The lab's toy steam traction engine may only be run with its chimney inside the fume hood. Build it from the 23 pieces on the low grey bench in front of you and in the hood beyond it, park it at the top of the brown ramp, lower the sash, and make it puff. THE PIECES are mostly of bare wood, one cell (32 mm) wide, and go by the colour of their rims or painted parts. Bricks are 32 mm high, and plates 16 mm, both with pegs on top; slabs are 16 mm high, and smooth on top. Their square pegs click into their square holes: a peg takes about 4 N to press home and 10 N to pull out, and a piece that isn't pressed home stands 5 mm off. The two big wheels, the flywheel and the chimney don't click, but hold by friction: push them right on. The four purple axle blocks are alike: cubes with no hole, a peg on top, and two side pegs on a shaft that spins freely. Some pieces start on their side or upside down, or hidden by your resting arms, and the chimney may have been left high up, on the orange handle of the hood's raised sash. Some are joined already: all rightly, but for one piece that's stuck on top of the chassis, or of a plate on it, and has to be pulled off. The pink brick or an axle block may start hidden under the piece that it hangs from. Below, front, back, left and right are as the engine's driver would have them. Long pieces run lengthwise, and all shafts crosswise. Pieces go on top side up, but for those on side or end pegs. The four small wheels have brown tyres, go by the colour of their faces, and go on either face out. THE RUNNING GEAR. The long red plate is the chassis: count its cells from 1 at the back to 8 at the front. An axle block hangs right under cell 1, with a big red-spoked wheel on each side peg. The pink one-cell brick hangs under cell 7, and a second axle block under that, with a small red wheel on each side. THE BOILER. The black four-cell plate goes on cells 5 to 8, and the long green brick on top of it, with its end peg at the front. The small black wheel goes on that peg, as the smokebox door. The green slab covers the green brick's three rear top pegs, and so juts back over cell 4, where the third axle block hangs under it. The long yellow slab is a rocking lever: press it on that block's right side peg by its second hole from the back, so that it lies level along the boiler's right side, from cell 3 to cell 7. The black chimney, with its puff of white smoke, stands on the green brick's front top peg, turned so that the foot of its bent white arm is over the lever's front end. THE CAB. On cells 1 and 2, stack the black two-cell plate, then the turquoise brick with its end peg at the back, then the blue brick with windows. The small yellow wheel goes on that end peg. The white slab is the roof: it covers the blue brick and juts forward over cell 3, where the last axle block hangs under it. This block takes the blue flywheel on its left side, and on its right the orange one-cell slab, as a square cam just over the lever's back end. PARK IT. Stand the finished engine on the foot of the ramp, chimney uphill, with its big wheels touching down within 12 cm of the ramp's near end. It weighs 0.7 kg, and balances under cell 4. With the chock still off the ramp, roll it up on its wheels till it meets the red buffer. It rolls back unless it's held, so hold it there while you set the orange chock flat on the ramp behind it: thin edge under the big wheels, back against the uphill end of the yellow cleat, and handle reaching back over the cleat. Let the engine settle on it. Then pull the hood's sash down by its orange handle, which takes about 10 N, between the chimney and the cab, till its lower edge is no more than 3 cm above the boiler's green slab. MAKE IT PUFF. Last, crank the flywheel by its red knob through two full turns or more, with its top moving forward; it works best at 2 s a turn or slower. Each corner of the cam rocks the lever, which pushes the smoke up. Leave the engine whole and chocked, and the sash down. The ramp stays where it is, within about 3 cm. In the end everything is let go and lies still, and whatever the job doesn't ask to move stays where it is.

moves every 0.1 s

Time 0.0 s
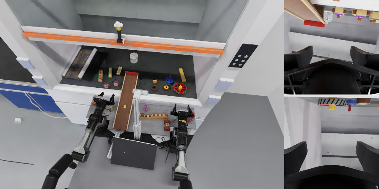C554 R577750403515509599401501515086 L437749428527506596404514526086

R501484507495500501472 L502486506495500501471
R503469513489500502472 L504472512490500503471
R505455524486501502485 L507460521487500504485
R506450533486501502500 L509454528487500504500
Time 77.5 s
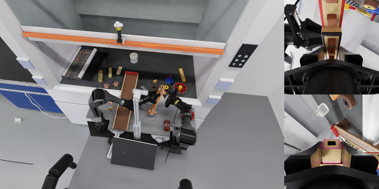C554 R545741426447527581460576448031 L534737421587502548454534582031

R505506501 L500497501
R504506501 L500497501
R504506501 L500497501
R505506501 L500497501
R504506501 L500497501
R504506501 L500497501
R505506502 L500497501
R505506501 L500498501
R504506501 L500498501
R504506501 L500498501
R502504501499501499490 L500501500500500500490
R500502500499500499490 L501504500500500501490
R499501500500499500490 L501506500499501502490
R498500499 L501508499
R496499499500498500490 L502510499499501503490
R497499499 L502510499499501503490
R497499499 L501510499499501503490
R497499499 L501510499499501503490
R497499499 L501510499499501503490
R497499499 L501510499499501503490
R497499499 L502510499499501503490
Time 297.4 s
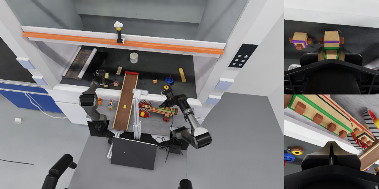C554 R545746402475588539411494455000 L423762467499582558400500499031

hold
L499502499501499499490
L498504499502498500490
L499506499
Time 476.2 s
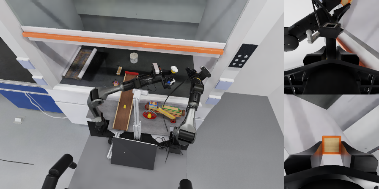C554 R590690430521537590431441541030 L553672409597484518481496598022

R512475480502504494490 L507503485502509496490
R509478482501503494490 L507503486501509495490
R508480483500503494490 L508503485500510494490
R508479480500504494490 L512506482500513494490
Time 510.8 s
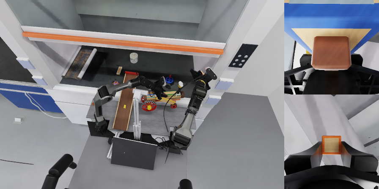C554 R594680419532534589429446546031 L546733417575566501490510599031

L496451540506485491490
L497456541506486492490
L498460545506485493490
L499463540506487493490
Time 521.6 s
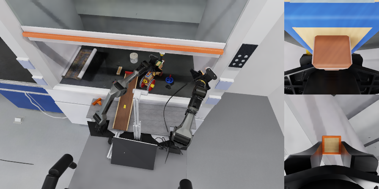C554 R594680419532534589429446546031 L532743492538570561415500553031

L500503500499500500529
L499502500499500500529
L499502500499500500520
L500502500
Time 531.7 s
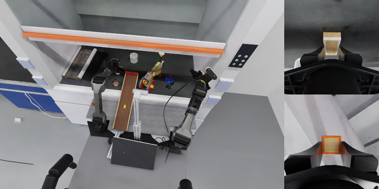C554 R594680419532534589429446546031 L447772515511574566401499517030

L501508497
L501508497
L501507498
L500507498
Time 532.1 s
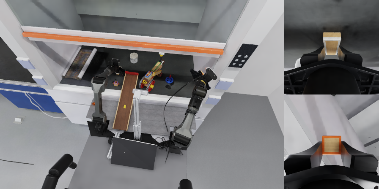C554 R594680419532534589429446546031 L447772515511574566402499517030

L500507498
L501507497
L500507498
L500507498
L501507498
L500506498
L500506498
L500507498
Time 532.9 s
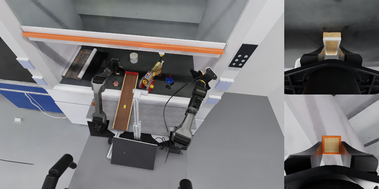C554 R594680419532534589429446546031 L447772515511574566402499517030

L500506497498499500514
L500506497498499500511
L500506497498499500506
L500498500
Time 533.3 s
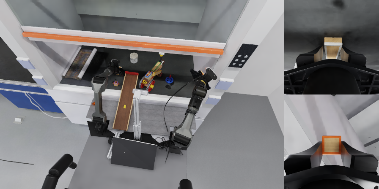C554 R594680419532534589429446546031 L447775515511575565401501516041

L500498499
L500498500
L499498500
L499499499
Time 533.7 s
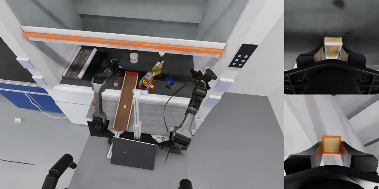C554 R594680419532534589429446546031 L447775515511575565401500516040

hold
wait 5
L500500500500500500475
L500500500500500500475
L498500500500500500485
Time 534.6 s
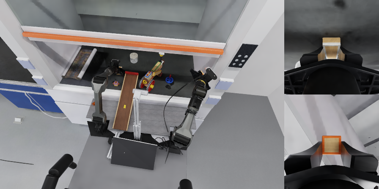C554 R594680419532534589429446546031 L447775514511575565401500516031

L498500500500500500485
L498500500500500500485
hold
hold
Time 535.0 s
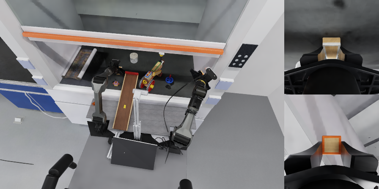C554 R594680419532534589429446546031 L447775514511575565401500517031

hold
hold
L499488501
L497475502
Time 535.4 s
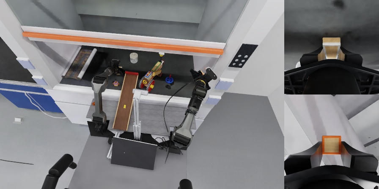C554 R594680419532534589429446546031 L447774514511576564401499517031

L497457501501500500490
L498439501504499500490
L501424494510498498490
L503417486513498497490
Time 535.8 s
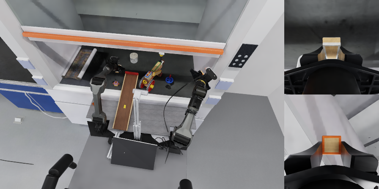C554 R594680419532534589429446546031 L446762510510577562401499517031

L503425470513497497490
L505437457512497497490
L504458455508497497490
L502473460506498497490
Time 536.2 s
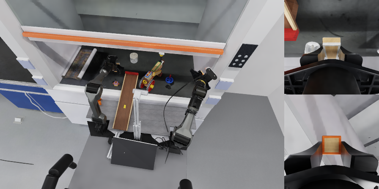C554 R594680419532534589429446546031 L446746495509573568401500514031

L500484463505498498490
L501488477505498499490
L501494480504499499490
L500499478503499499490
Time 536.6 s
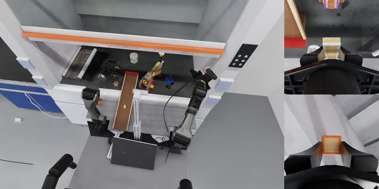C554 R594680419532534589429446546031 L445746482508574567401500511031

L499504473501499499490
L500501483
L500503484503499500490
L499506483502500500490
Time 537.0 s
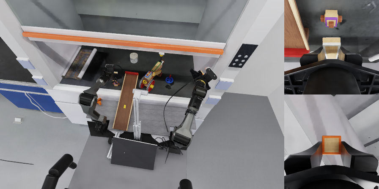C554 R594680419532534589429446546031 L444750471507576565400500510031

L499508483502500500490
L501503492
L502503497503500499490
L502503500503500500490
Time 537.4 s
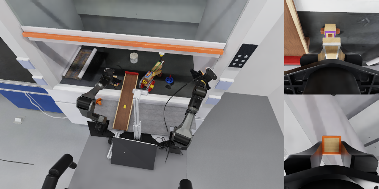C554 R594680419532534589429446546031 L442754465506577563400500509031

L503504500
L503504501
L504501504503501499490
L504500507503501499490
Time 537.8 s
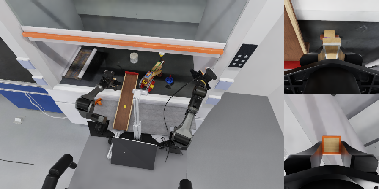C554 R594680419532534589429446546031 L441757462505578563400500508031

L505501509503501499490
L505503510503501499490
L505504510503501499490
L504505510503501500490
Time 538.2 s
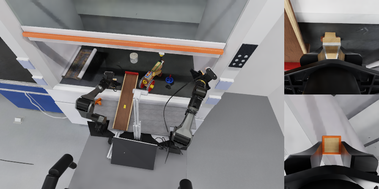C554 R594680419532534589429446546031 L442759461506577563400500509031

L504503511503501500490
L504501511
L505499511
L504499511
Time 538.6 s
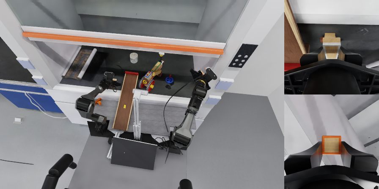C554 R594680419532534589429446546031 L441759461506577564400500509031

L504499511
L504499511
L504498509
L503497507
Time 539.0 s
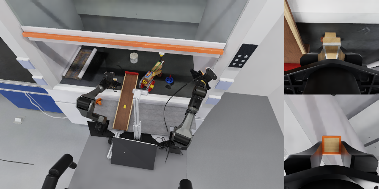C554 R594680419532534589429446546031 L442760463506576564400500509031

L502497504
L501498502
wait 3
L501503500
L502505500
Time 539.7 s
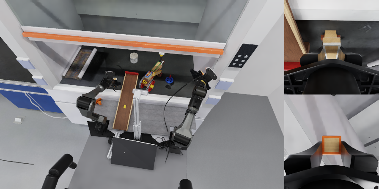C554 R594680419532534589429446546031 L442759464506576565400500509031

L502508500
L502510499
L500510498
L500510497
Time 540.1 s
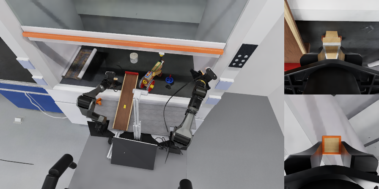C554 R594680419532534589429446546031 L443761465506575566400500510031

L499509497
L499508497
L499506497
L499505497
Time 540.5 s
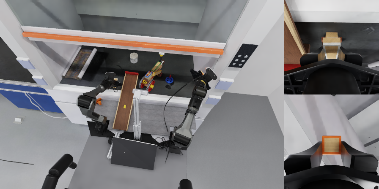C554 R594680419532534589429446546031 L443762465507575566400500510031

L499505496
L499505496
L499504497
L499502498
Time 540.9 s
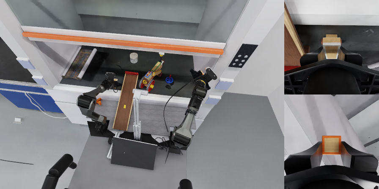C554 R594680419532534589429446546031 L443763464506576565400500509031

hold
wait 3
L500500501
L500501501500501500490
L500502501
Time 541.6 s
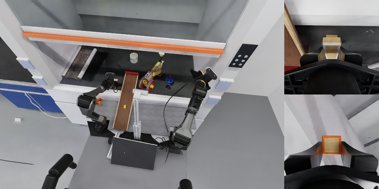C554 R594680419532534589429446546031 L443763464507576565401500510031

L499503501
L499503500
L499504500
L499504500
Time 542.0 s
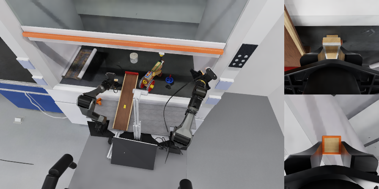C554 R594680419532534589429446546031 L443764464507575565401499511031

L499504500
L499504500
L499505501
L499505501
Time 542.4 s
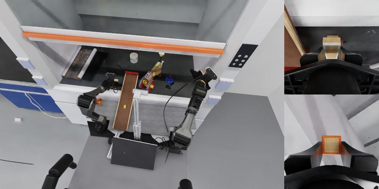C554 R594680419532534589429446546031 L444764464508575566401500512031

L498506500
L498508500
L498509499
L497509499
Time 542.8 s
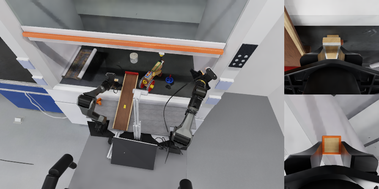C554 R594680419532534589429446546031 L444764465508574567401500512031

L497509498
L497509498
L497509498497499500490
L496509497497499500490
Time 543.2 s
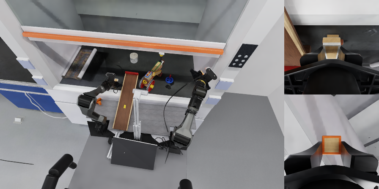C554 R594680419532534589429446546031 L444764465508574567401501512031

L497509497497499500490
L497509497497499501490
L497508497497499501490
L498507497497499501490
L498507497
L498507497
L497507497
L497507497
L497507497
L497507497
L498507497
L498507497
L497507496497498501490
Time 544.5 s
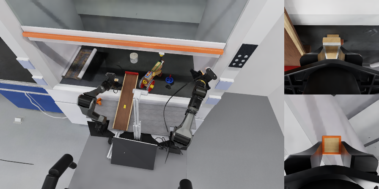C554 R594680419532534589429446546031 L444764465509574567401501511031

L496507496497496501490
L494507495497499501490
L493507494497503502490
L494507493497501502490
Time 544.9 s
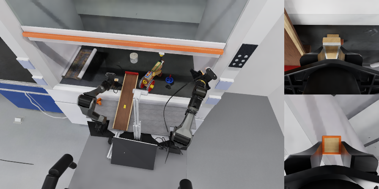C554 R594680419532534589429446546031 L444764465510573567401501513031

L495507492497496502490
L494507492497497501490
L491507492497502502490
L493507491497500502490
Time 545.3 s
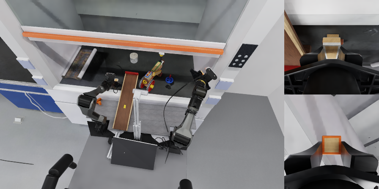C554 R594680419532534589429446546031 L444764465510573568401501513031

L494507490496495502490
L493507490496495501490
L491507491496498502490
L492507491496500503490
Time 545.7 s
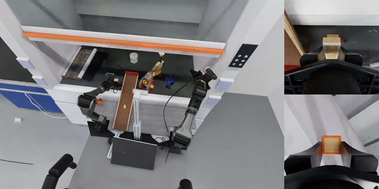C554 R594680419532534589429446546031 L444764465509573568401501512031

L493507490496499502490
L493507491496498501490
L493507491496498501490
L493507491496498501490
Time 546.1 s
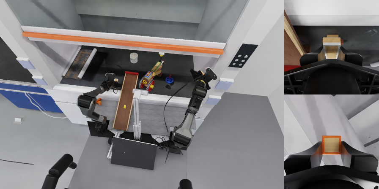C554 R594680419532534589429446546031 L444764465510573568401501513031

L494507492496498502490
L494507493496498502490
L495506494497499501490
L497505496
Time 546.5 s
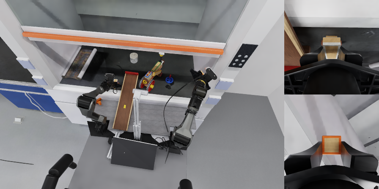C554 R594680419532534589429446546031 L443764464509573567401502511031

L498505497
L499505498
L499505499
L499505498
L499504498
L499504499
L499505499
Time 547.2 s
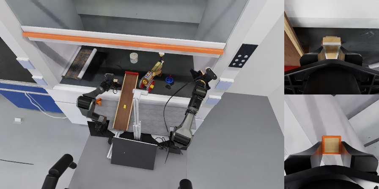C554 R594680419532534589429446546031 L443764463509574567401502511031

L499505499
L499505498
L499504498
L500504499498499502490
L501505499498497502490
L500504499499500501490
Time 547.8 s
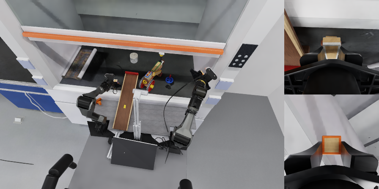C554 R594680419532534589429446546031 L443764463508574567400503509031

L498504498499505502490
L501504499499503502490
L503504500499498502490
L501505499498499501490
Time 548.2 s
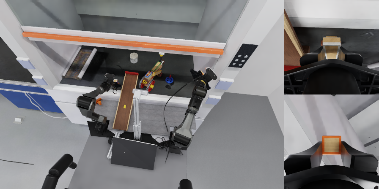C554 R594680419532534589429446546031 L443764463508574567400502509031

L499504498499504502490
L501504499499505502490
L502505499499501501490
L502505499
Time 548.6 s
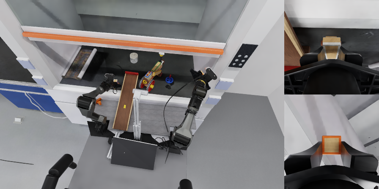C554 R594680419532534589429446546031 L442764463509574567401502510031

L501505499
L501504500
L501504500498501502490
L501504500498502502490
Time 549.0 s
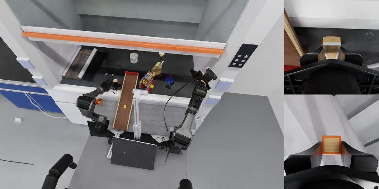C554 R594680419532534589429446546031 L442764463508573567400503510031

L501504500498502502490
L501504500499502502490
L501504500
L501504500
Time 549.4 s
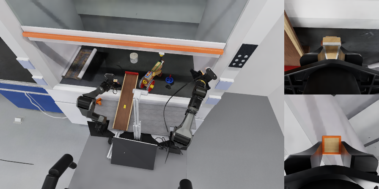C554 R594680419532534589429446546031 L442764463509574567401502510031

L501504500
L501504500
L501504500
L501504500
L502504500499500502490
L503504500499499501490
L503504499499501501490
L502504499499504501490
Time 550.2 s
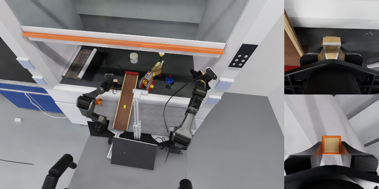C554 R594680419532534589429446546031 L442764463508574567400502510031

L503504499499502501490
L505504499499499501490
L505504499
L504504499499502501490
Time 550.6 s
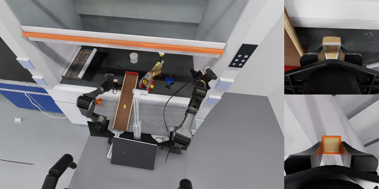C554 R594680419532534589429446546031 L443764463507574567400502508031

L504504499499503501490
L504504499499503501490
L504504499
L504504499
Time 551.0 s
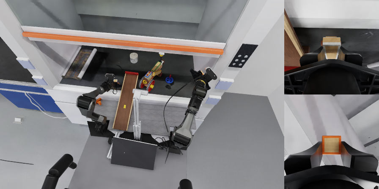C554 R594680419532534589429446546031 L443764463507574567400501509031

L504504499
L504504499
L504504499
L504504499
L504504499
L504504499
L504504499
L504504499
L504504499
L503501499
L503499499
L502497499
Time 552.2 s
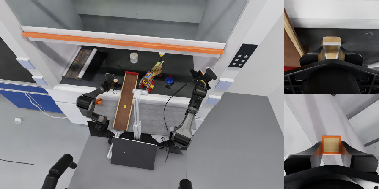C554 R594680419532534589429446546031 L443764463507574567401501510031

L502495500
L502494501
L502494501
L502494502
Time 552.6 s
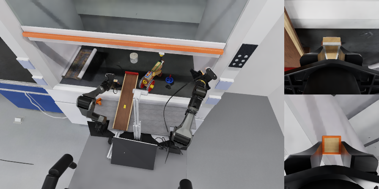C554 R594680419532534589429446546031 L443764463507575565401500511031

L502494502
L502494502
L502494502
L502494502
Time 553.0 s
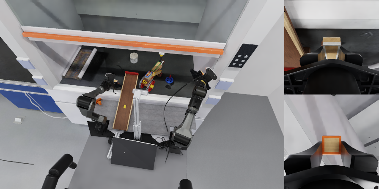C554 R594680419532534589429446546031 L443764462507576565401500510031

L502494502
L502495502
L502496502
L502496502
L502496502
L502496502
L501496502
L501496502
L501497502
L501497502
L501497502
L501497502
L501497502
L501497502
L501497502
L501497502
